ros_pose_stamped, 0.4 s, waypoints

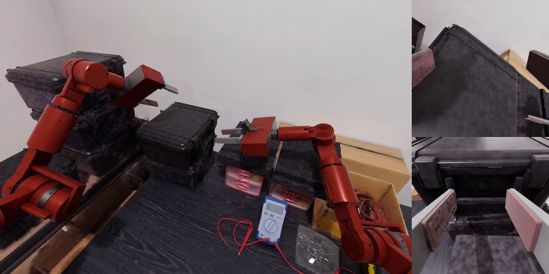R 661 -61 226, 40 86 -32, 91 -42 -1, 48. L 769 145 323, 69 -49 -53, -14 -81 57, 94. Base. Head 0 35. Camera 107 -1 623, 81 0 -59, 0 -100 0
right_pose: {position: {x: 0.6615, y: -0.0611, z: 0.2255}, orientation: {x: -0.687, y: -0.434, z: -0.490, w: 0.315}}
right_gripper: {position: 0.0481}
left_pose: {position: {x: 0.7693, y: 0.1454, z: 0.3228}, orientation: {x: 0.873, y: 0.051, z: 0.378, w: 0.305}}
left_gripper: {position: 0.0940}
base: {forward: 0.0000, left: 0.0000, turn_left: 0.000}
head: {pan: 0.000, tilt: 0.618}

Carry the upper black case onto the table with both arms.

right_pose: {position: {x: 0.6702, y: -0.0509, z: 0.2190}, orientation: {x: -0.685, y: -0.431, z: -0.496, w: 0.314}}
right_gripper: {position: 0.0478}
left_pose: {position: {x: 0.7793, y: 0.1565, z: 0.3042}, orientation: {x: 0.871, y: 0.064, z: 0.387, w: 0.297}}
head: {pan: 0.000, tilt: 0.617}
